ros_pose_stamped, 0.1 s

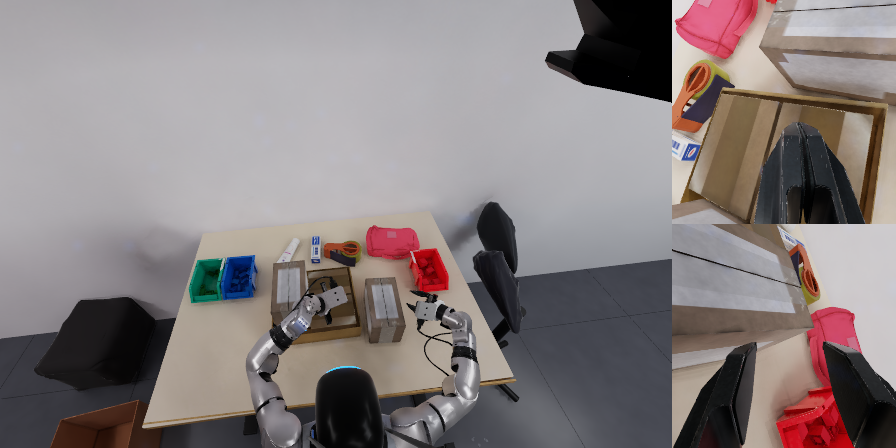R 379 -248 169, 68 63 -38, 65 -28 71, 41. L 376 -9 196, 49 -63 -61, -87 -30 -39, 0. Camera -82 9 1015, 70 -2 -71, -5 -100 -2
right_pose: {position: {x: 0.3790, y: -0.2481, z: 0.1689}, orientation: {x: 0.575, y: 0.599, z: 0.557, w: 0.034}}
right_gripper: {position: 0.0408}
left_pose: {position: {x: 0.3761, y: -0.0088, z: 0.1965}, orientation: {x: 0.679, y: -0.585, z: 0.435, w: 0.088}}
left_gripper: {position: 0.0000}

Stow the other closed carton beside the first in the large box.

right_pose: {position: {x: 0.3723, y: -0.2643, z: 0.1476}, orientation: {x: 0.566, y: 0.628, z: 0.529, w: 0.073}}
right_gripper: {position: 0.0464}
left_pose: {position: {x: 0.3776, y: -0.0302, z: 0.1645}, orientation: {x: 0.679, y: -0.596, z: 0.423, w: 0.069}}
